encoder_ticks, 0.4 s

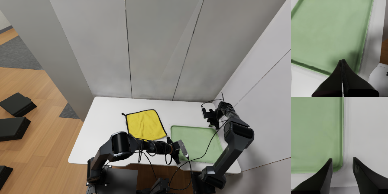R joints -21 114 -83 -1 60 -110, 373 -437 91, 2 -1 -100, 100 1 2, 36. L joints -72 120 -67 21 1 -21, 159 -174 79, 21 -63 -75, -95 -32 0, 0. Camera -113 55 908, 66 1 -75, 6 -100 3
1812,3350,1103,2039,2734,799,36,1227,3410,1280,2285,2064,1810,0

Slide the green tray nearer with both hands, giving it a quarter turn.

1813,3335,1088,2039,2744,806,36,1226,3373,1291,2347,2036,1750,0
